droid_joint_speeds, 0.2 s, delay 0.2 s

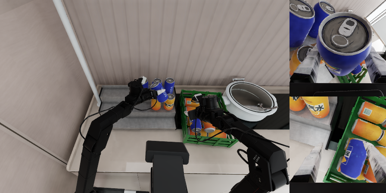R joints 22 94 -83 24 -5 -2, 408 -194 228, 71 22 -67, 33 -94 3, 74. L joints -31 117 -104 -7 -19 -31, 484 -2 304, 63 -75 -19, -53 -60 60, 66. Camera -46 46 843, 66 4 -75, 6 -100 -1

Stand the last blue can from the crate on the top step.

[0.01, 0.02, 0.31, -0.19, -0.25, 0.31, 0.27, 0.56, -0.12, -0.03, 0.44, -0.21, 1.07, 0.75]
